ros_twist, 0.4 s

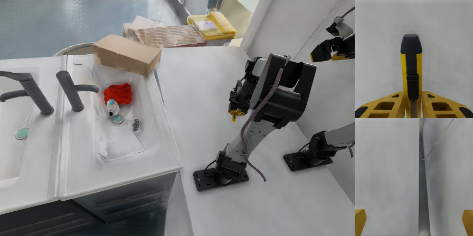R 279 -243 293, 44 -1 -90, 1 -100 2, 94. L 242 53 56, 0 0 -100, -43 -90 -1, 13. Camera -166 470 652, 56 -22 -80, -22 -97 11

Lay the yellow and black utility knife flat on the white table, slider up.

right_twist: {linear: {x: 0.000, y: 0.000, z: 0.000}, angular: {x: 0.00, y: 0.00, z: 0.00}}
right_gripper: {position: 0.094}
left_twist: {linear: {x: -0.001, y: 0.001, z: 0.000}, angular: {x: 0.00, y: 0.00, z: 0.00}}
left_gripper: {position: 0.000}
